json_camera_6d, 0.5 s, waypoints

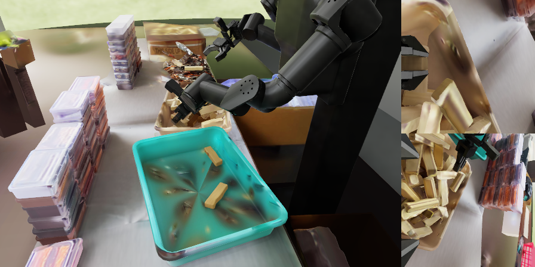R 39 -378 1336, -70 72 -4, -50 -45 74, 107. L -112 -62 1213, -46 44 77, 53 -55 64, 21. Camera 688, 0 -84 -54
{"right": {"position": [0.039, -0.378, 1.336], "rotation": [-0.509, -0.533, -0.676, -0.503, -0.452, 0.736], "gripper": 0.107}, "left": {"position": [-0.112, -0.062, 1.213], "rotation": [-0.707, -0.707, -0.021, 0.533, -0.553, 0.641], "gripper": 0.021}}

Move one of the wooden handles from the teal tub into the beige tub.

{"right": {"position": [0.039, -0.378, 1.336], "rotation": [-0.509, -0.533, -0.676, -0.503, -0.452, 0.736], "gripper": 0.107}, "left": {"position": [-0.106, -0.080, 1.194], "rotation": [-0.707, -0.707, -0.021, 0.534, -0.553, 0.639], "gripper": 0.005}}
